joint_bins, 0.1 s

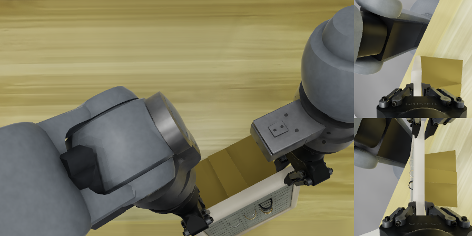R joints 57 76 -112 95 62 -14 -72, 320 -106 234, -46 -3 -89, 80 42 -43, 17. L joints 122 64 -67 -112 60 -45 -27, 257 15 232, -43 -33 -84, 75 39 -54, 17. Camera 415 72 829, -1 -2 -100, 1 -100 2

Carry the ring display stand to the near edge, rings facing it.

127 128 130 129 132 120 131 0 128 127 130 130 142 129 116 0
